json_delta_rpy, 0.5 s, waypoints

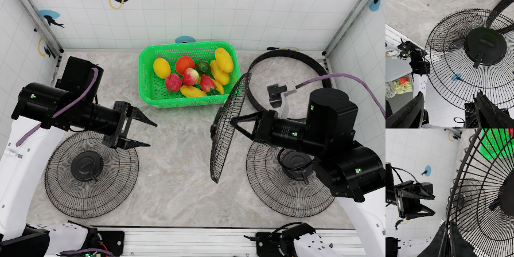R 244 -101 361, 42 83 -37, 19 -48 -85, 2. L 237 101 309, 0 -77 -64, 91 -27 33, 47. Camera -1 -5 857, 42 0 -91, 1 -100 0

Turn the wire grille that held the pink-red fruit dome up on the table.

{"right": {"position": {"x": 3.5, "y": 45.7, "z": 1.7}, "rotation": {"roll": 29.8, "pitch": 5.3, "yaw": 14.2}, "grip": 0.00}, "left": {"position": {"x": 7.9, "y": -9.0, "z": 0.8}, "rotation": {"roll": -2.6, "pitch": 0.0, "yaw": -0.9}, "grip": 0.53}}
